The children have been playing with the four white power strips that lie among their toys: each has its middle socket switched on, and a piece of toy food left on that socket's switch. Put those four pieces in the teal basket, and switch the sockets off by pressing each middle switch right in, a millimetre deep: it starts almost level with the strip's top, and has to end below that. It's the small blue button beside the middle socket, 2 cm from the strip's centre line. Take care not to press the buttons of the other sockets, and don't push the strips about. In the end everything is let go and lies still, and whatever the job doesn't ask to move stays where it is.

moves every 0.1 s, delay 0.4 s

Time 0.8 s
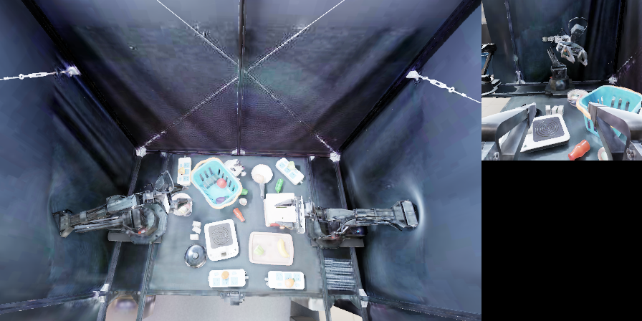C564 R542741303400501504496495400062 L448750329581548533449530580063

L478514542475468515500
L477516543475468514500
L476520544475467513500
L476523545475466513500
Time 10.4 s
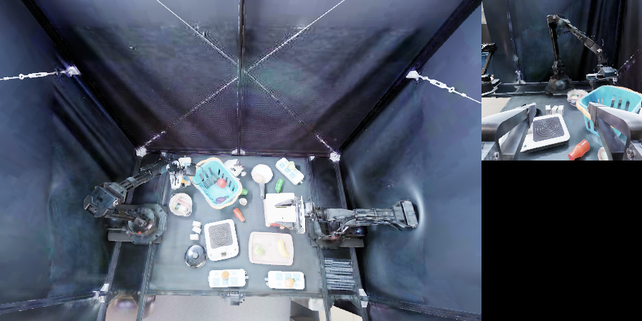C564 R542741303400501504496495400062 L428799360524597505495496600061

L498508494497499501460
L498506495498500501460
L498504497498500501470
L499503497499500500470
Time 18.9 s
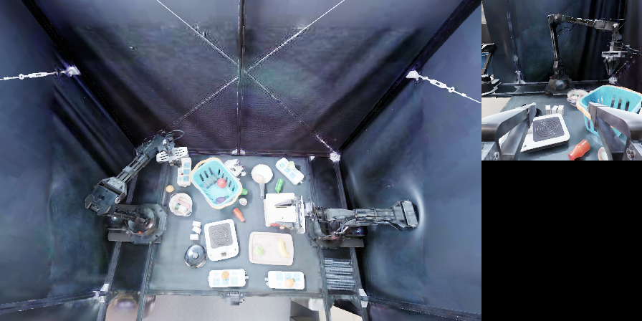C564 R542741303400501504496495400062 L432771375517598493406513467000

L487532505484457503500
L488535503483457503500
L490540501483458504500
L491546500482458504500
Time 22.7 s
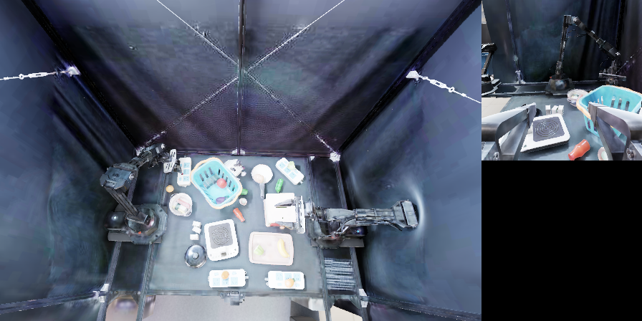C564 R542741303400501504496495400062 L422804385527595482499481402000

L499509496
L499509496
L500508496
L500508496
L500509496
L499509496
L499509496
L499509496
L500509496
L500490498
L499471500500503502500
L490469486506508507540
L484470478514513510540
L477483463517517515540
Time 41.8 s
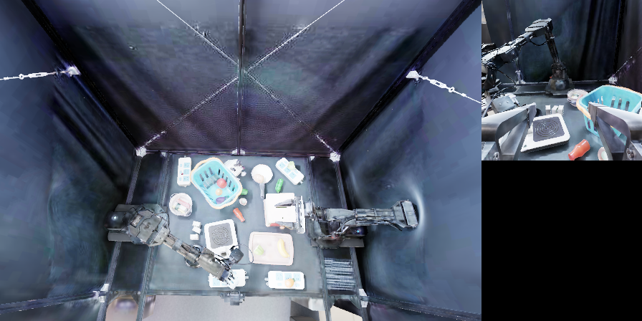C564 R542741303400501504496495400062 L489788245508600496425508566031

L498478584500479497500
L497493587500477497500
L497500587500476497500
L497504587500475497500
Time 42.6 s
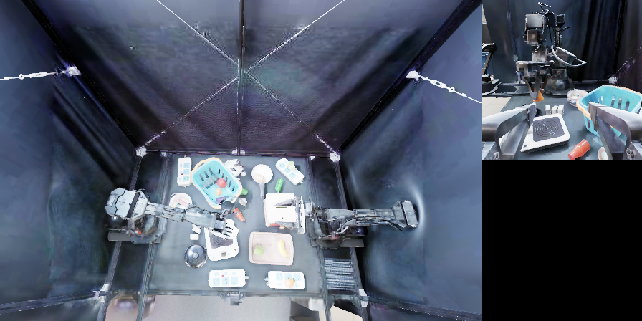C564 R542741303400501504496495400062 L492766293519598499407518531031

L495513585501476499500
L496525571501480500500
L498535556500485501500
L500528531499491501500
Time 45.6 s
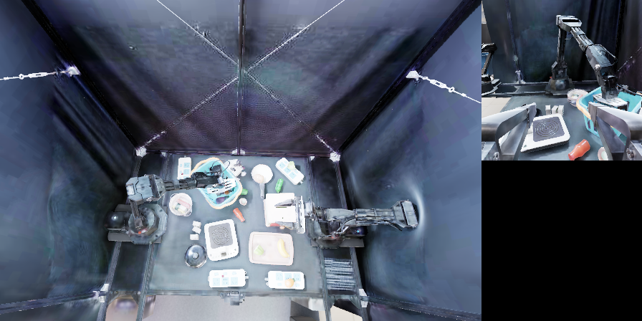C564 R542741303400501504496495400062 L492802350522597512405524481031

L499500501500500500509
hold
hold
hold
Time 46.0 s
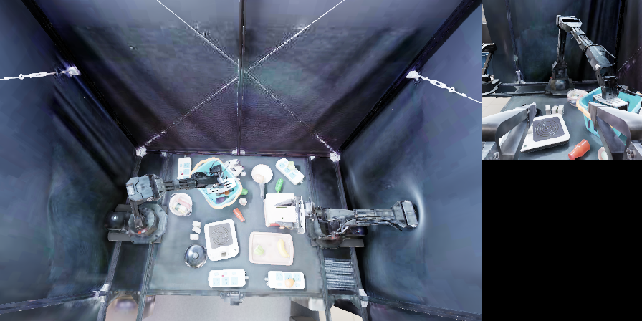C564 R542741303400501504496495400062 L492802350522597512405524481043

hold
hold
hold
hold
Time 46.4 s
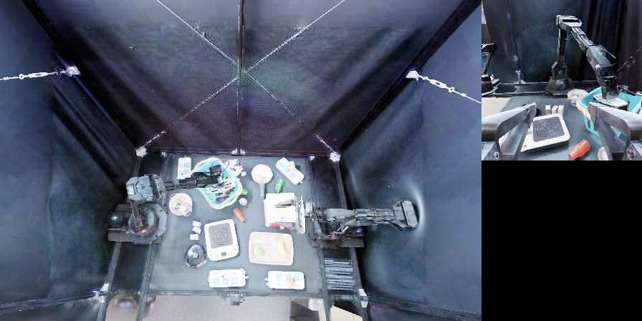C564 R542741303400501504496495400062 L492803350522597512405524481044

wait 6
L500480500
L501461501
L503435498499499499500
L504419495498498497500
L505424472494501497500
L505435451490504498500
L506458430487508499491
L507474417486510500491
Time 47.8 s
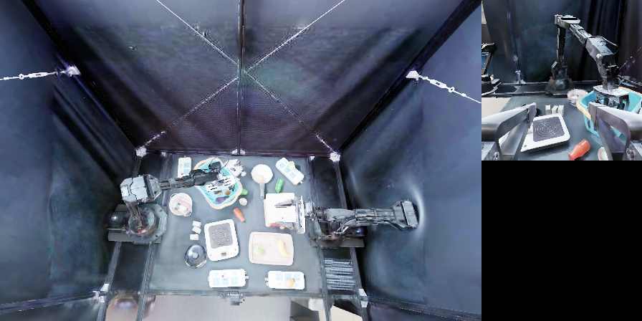C564 R542741303400501504496495400062 L491787349520597510405522479044

L506486413485509502489
L504490412484509504493
L504492413484508506490
L504494413485508508493
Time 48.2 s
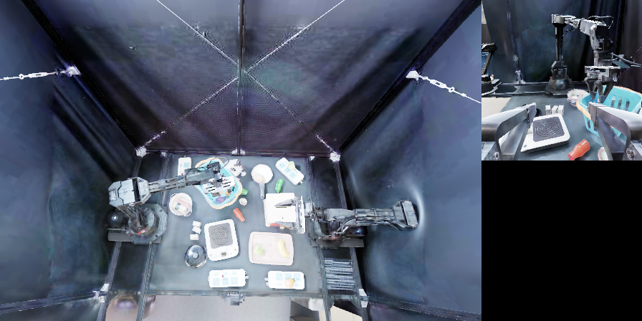C564 R542741303400501504496495400062 L491772330520598495403519483036

L503499412486508511490
L503500412487509513493
L503506413489508513490
L502512414490508513494
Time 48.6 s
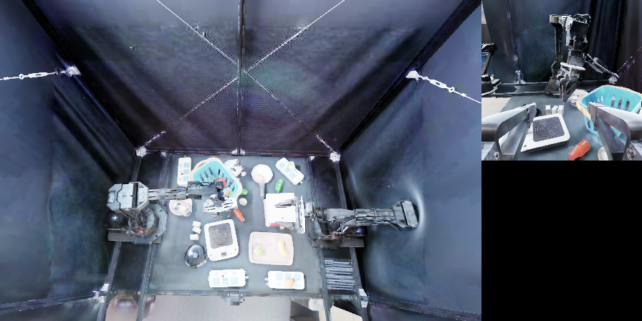C564 R542741303400501504496495400062 L491770297509596474401507491023

L501527419492507513493
L501539425494506512500
L501553443496505509490
L500561459498504505494
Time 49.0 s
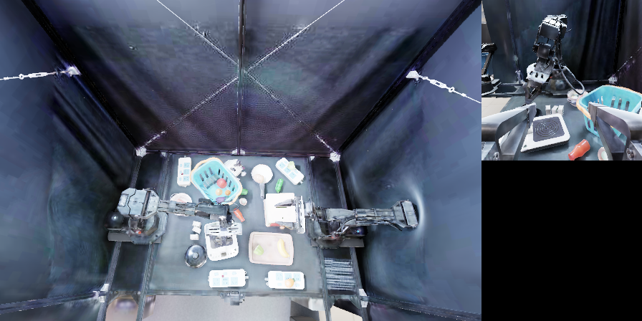C564 R542741303400501504496495400062 L491772271494593463400493499012

L501554477499501502500
L499544488
L498525494
L497512495
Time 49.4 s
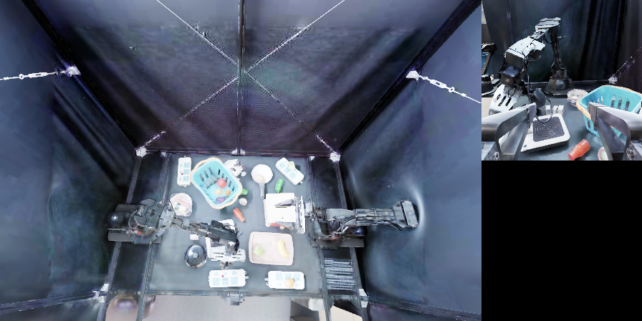C564 R542741303400501504496495400062 L491790250481589459402482507000

L497504495
L497503495
L497502495
L496502495
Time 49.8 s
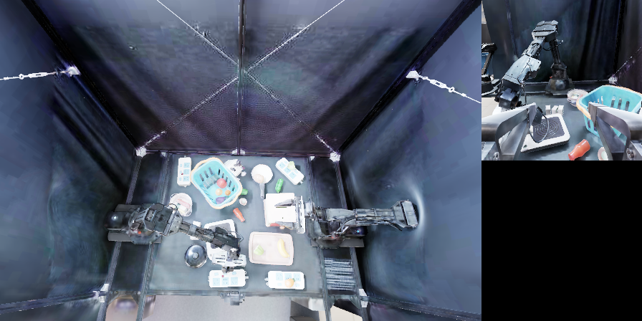C564 R542741303400501504496495400062 L491800249481589459402482507000

L497501496
L498501497
hold
hold
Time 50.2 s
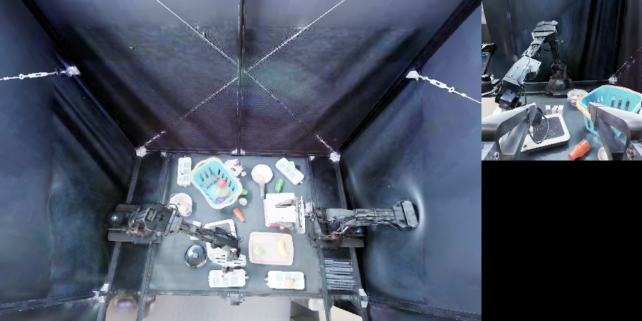C564 R542741303400501504496495400062 L491801248481589459402482507000

hold
hold
L499500498
L500501497
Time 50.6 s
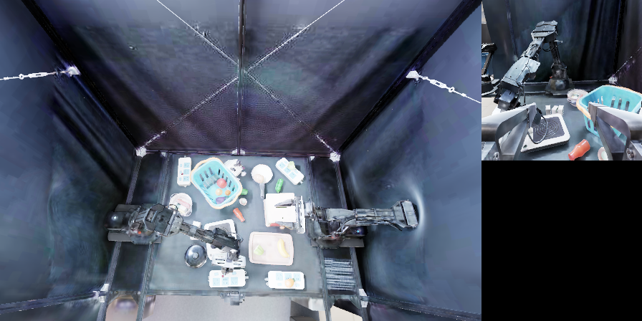C564 R542741303400501504496495400062 L491801247480589459402481507000

L500501497
L501501498
hold
L501500499
L501501499
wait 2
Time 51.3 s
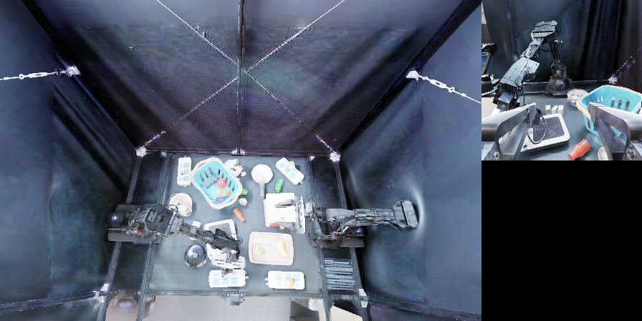C564 R542741303400501504496495400062 L490802247479589459402481508000

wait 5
L501502500
L501503501
L501503500
L501503500
L501503501
L501503500
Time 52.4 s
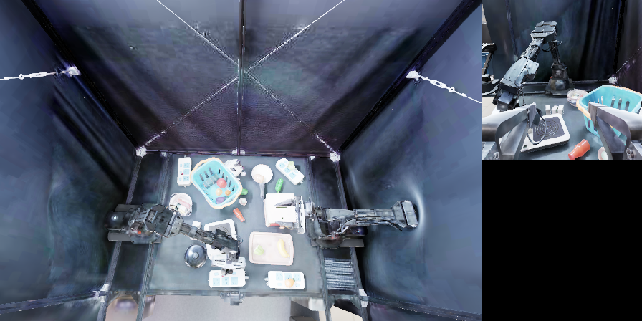C564 R542741303400501504496495400062 L490802246480589459402481507000

L500503501
L500504501
L500504501
L499505501
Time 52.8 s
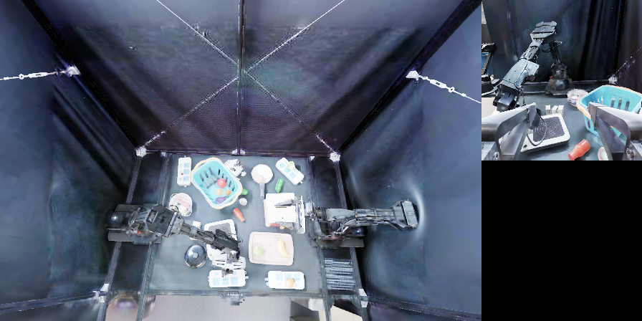C564 R542741303400501504496495400062 L491803246480589459402481507000

L498506502
L497507503
L497507503
L498507503
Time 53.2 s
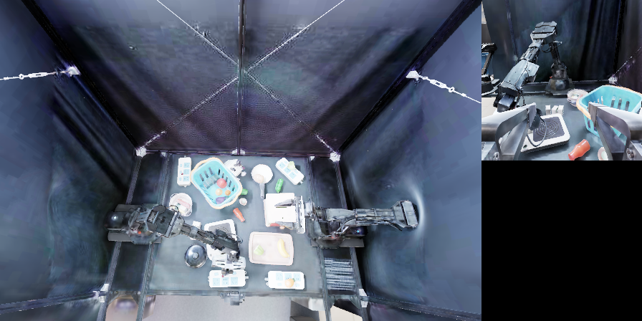C564 R542741303400501504496495400062 L491804246480589459402481506000

L498506504
L498506504
L497507503
L498506504
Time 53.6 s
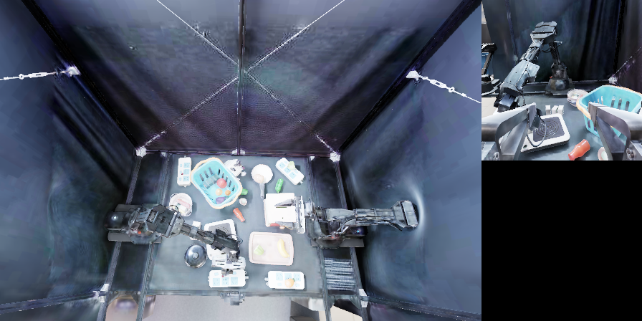C564 R542741303400501504496495400062 L491804246481588458402482506000

L498505503
L497506503
L498506503
L498506503
L497506503
L498506503
L497506503
R508508483500494497500 L499488502
R517515467500487494500 L500469500501502501500
R523524450503480479500 L499446498502503499514
R519520461504484479500 L502452497501502497512
R523521457506481469500 L502443494501502494509
R527521452509478464500 L494439485509505489518
R532524443513474460500 L486429476516508484517
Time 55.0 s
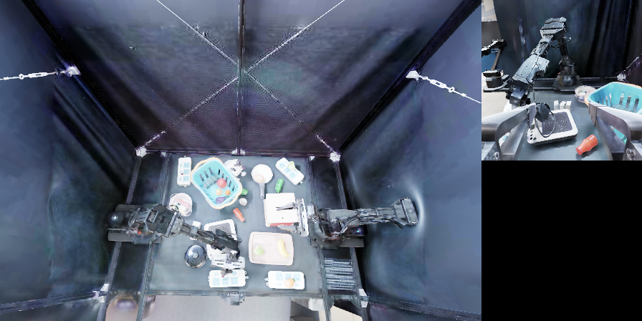C564 R546745294401510492508495400062 L489799246477589460403478507003

R532526444517473460500 L475439459519512479527
R531526446520474462500 L467451450520515477518
R530529449523475464500 L468467453516514479527
R530532449525474466500 L472477458512513483518
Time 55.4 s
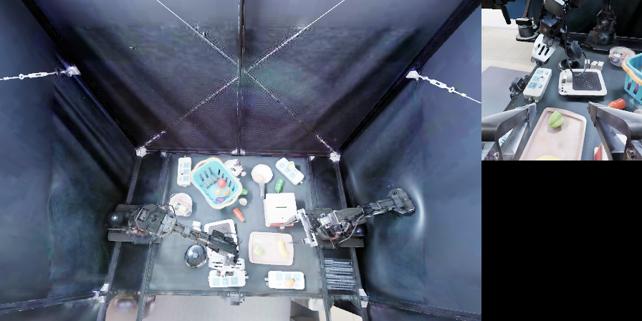C564 R555753278419551471532496405062 L487782243483594470402485508027

R530541449527475468500 L487484477506508489510
R530548450528476471500 L500486493502503493500
R525548459521480481500 L507488502500500496500
R520545468513485488500 L507489504499499497500
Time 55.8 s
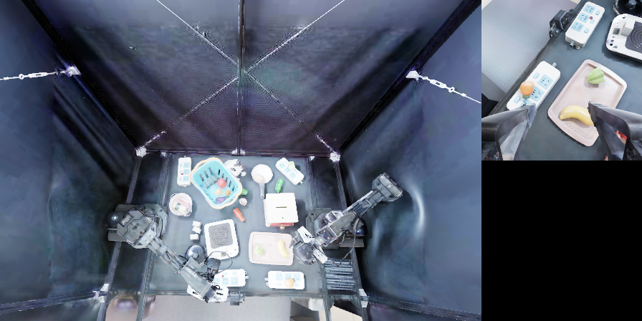C564 R567765258468591473562498421062 L472771222501600493404503526061

R510526483505492495500 L506490502499499497500
R504509492501496499500 L506490503499499497500
R501499497 L506490502499499497500
R501497498 L504494502
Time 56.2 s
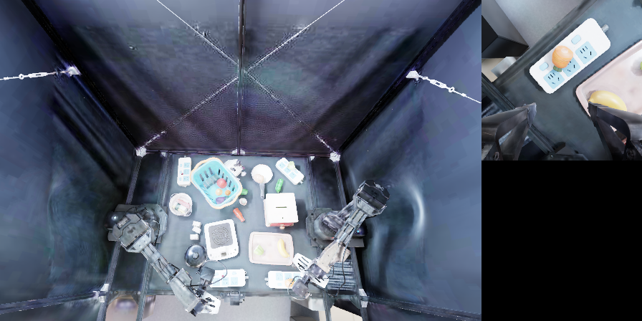C564 R574781246494599491576499435062 L471770221503600495404505528062

R502497498 L502496502
R501496498
R501496498
R500496498
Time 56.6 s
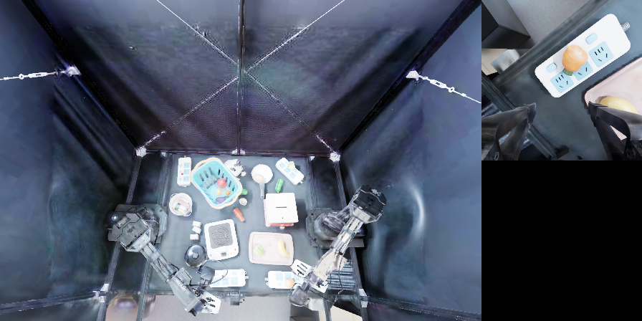C564 R575784244496600493578498437062 L472768222506600494404507527062

R500497499
hold
hold
hold
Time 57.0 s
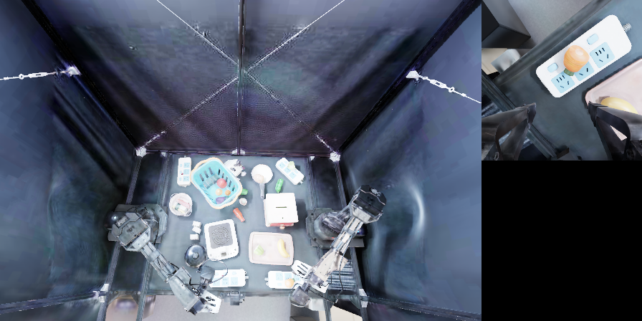C564 R575783243496600492578498438062 L473768222506600494404508527062

hold
R488509492500502500500
R475517484500504500500
R468531481500505500500
R467540483500505500500
R478541490500504500500
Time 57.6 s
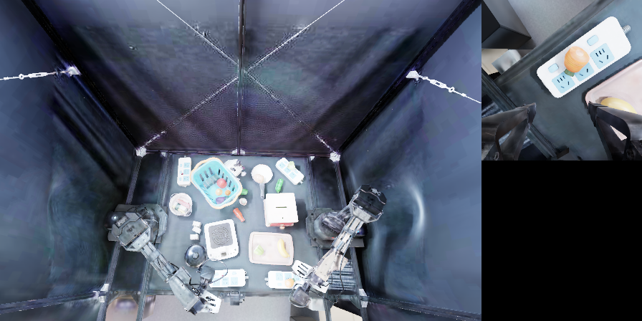C564 R575783242496600492578498438062 L473768222506600494404508527062

R489539496
R496527500
R500518505
R501510506
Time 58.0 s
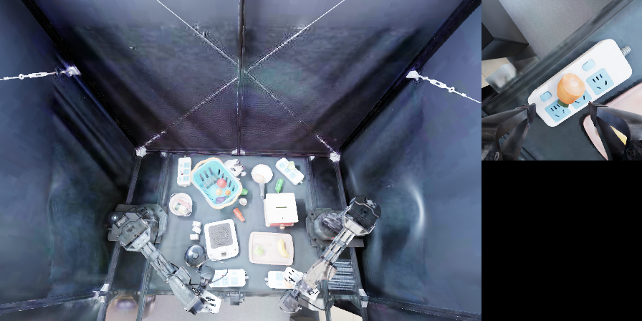C564 R565795236495600492576498435062 L473768222506600494404508527062

R501508506
R502507507
R501506507
R501505506502501499495
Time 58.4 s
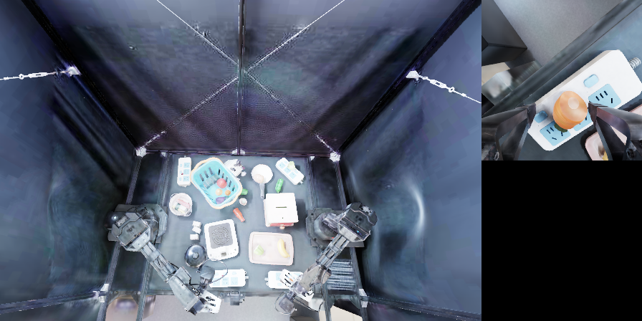C564 R564801234494599491576498435062 L473768222506600494404508527062

R501505506502501499495
R501504505501501499490
R501504504501501499490
R500501502500501500490
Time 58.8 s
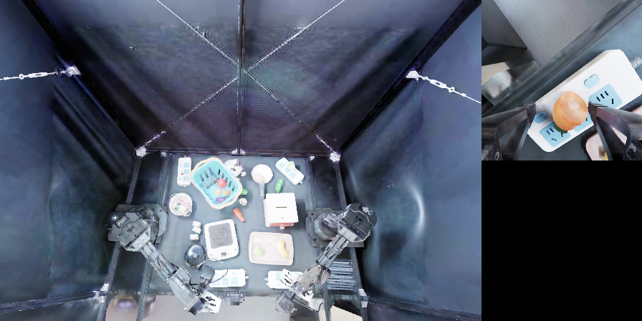C564 R564801235494599491576499435059 L473768222506600494404508527062

R500501500500500500490
R500500500500500500490
R500500500500500500490
R500499499500500500490
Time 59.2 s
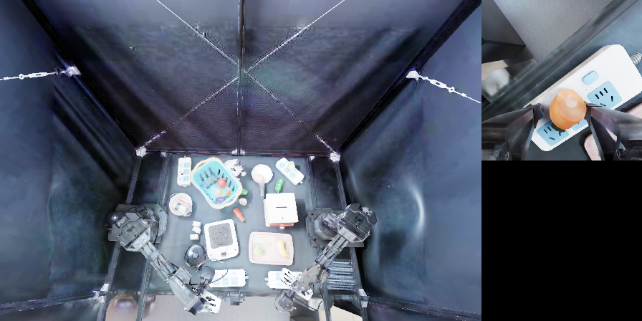C564 R564802236495600492575499434045 L473768222506600494404508527062

R500500500500500500490
R500500500500500500490
R500500500500500500490
R500500500500500500495
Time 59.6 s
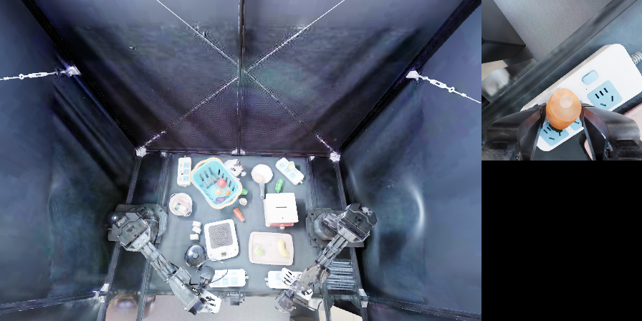C564 R564802236495600492575499434034 L473768222506600494404508527062

R500500500500500500495
R500500500500500500495
R500500500500500500505
hold
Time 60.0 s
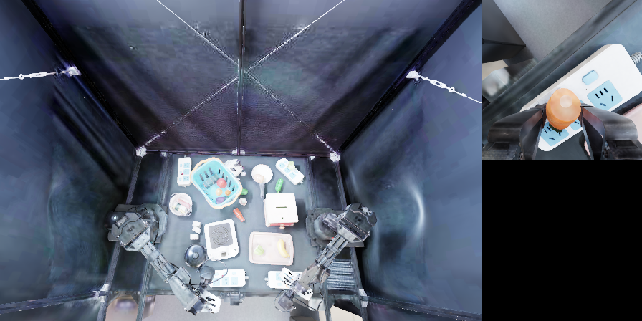C564 R564802236495600492575499434033 L473768222506600494404508527062

hold
R500481500
R499462501
R491438507499506501500
R485425513498512501500
R472428530497524501500
R463437542497533501500
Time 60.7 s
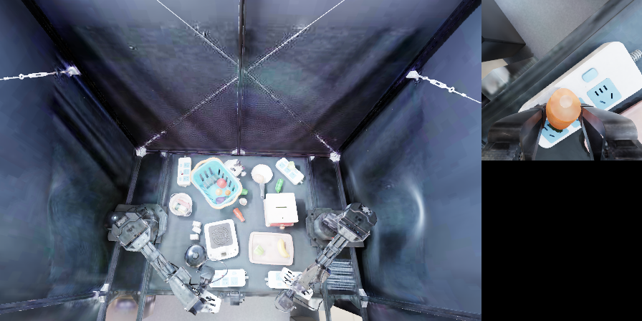C564 R565798237496600494575499434033 L473768222506600494404508527062

R455455553497542501500
R452468557496545501500
R451480559496547502500
R450487560496547502500
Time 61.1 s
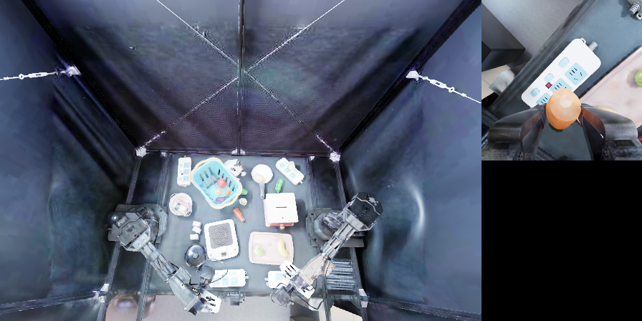C564 R555774248494600494550498414033 L473768222506600494404508527062

R450492559496547502500
R449495560496547502500
R449496562496546503500
R447496562496546503500
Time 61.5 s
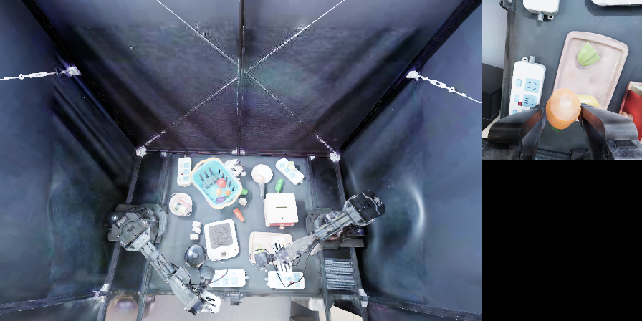C564 R538769269490599495493494400033 L473768222506600494404508527062

R446496564496545503500
R446496565496544503500
R447496565496542504500
R447495565496540504500
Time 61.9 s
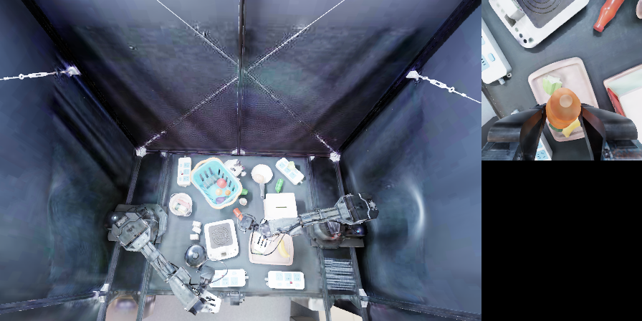C564 R522769288486599498444490418033 L473768222506600494404508527062

R447495566497536504500
R447494566497533504500
R448497566498530504500
R449500566498527503500
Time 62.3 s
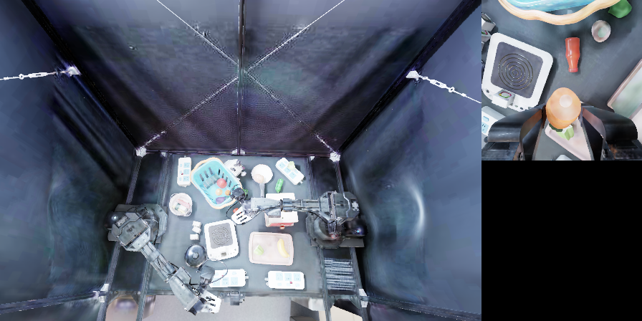C564 R501769314483599502408485465033 L473768222506600494404508527062

R458508555499519503500
R467515544500513503500
R481508524501506502500
R491498510501502502500
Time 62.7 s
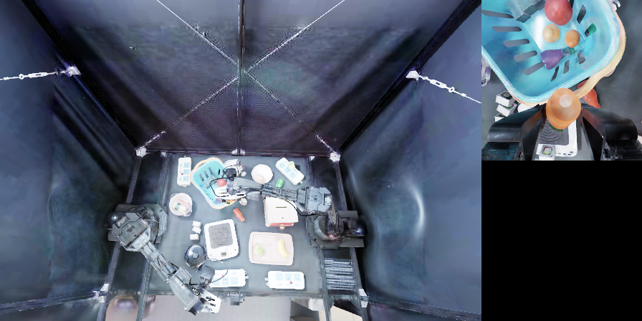C564 R485771335483598504402483498033 L473768222506600494404508527062

R496490501
R497488500
R498488501
R498489501
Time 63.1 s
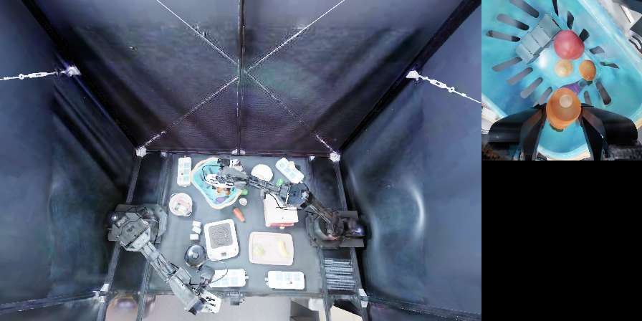C564 R478778346483598505402483510033 L473768222506600494404508527062

R499491500
R500493500
R500494499
R500495499
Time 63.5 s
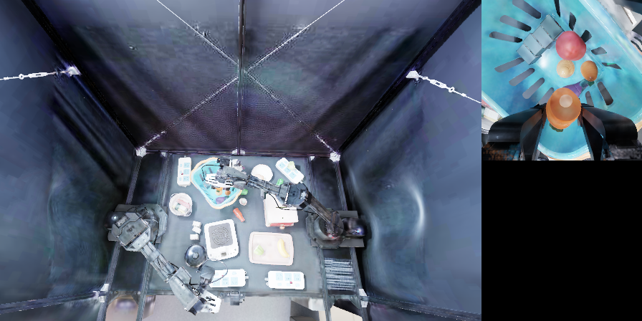C564 R477777346482598506402482510033 L473768222506600494404508527062

R499494499
R500495499
R500497499
R500498499
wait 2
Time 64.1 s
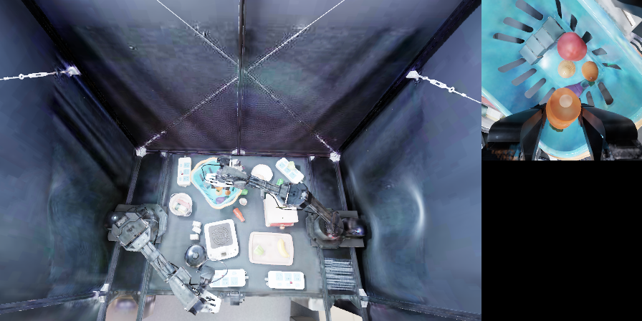C564 R477776346482598506402481510033 L473768222506600494404508527062

hold
R495515505499501498500
R491529512499502497500
R492552513498502494500
R496566510497501492500
R500560509498501493500
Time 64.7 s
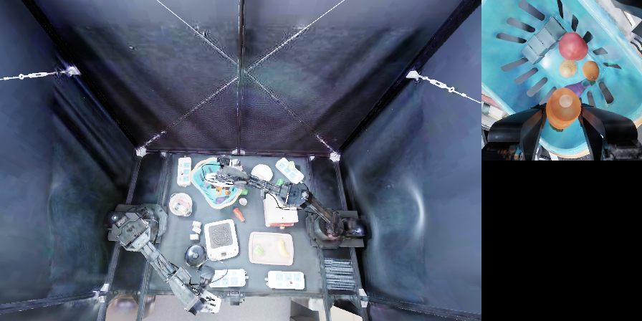C564 R477775346481598507402480510033 L473768222506600494404508527062

R501548508499501496500
R503533507
R504525506
R505518506
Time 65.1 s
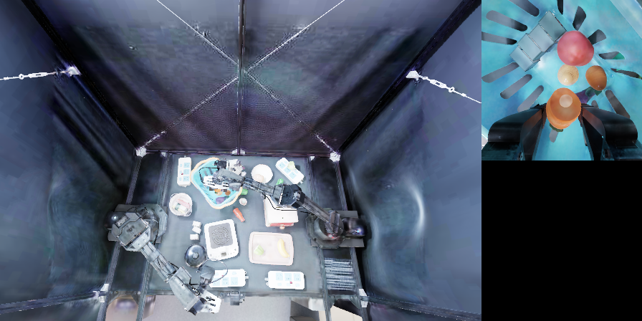C564 R474791348487599505401486510033 L473768222506600494404508527062

R505515506
R505514506
R504513506
R504512506499501498514
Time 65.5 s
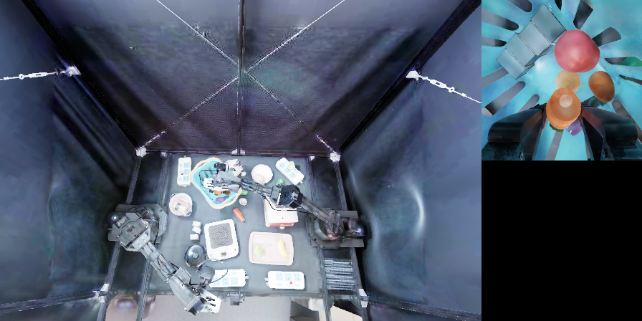C564 R474797348487599505401486510033 L473768222506600494404508527062

R504512506499501498514
R504509505499501498509
R503506503
R501504500
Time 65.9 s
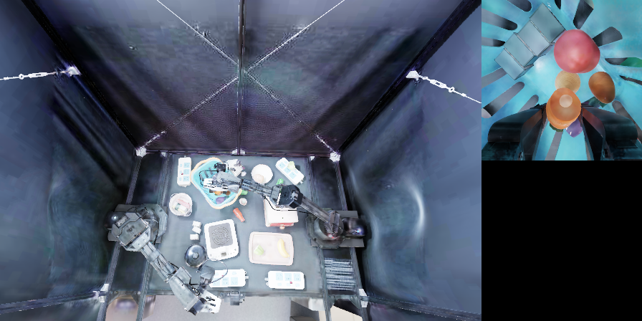C564 R474798348487599505401487510037 L473768222506600494404508527062

hold
hold
hold
hold
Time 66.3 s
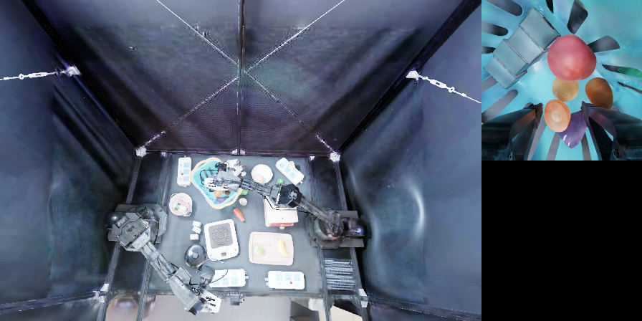C564 R475800350489599504401489512046 L473768222506600494404508527062

hold
hold
R499481500501500502500
R499462499501500503500
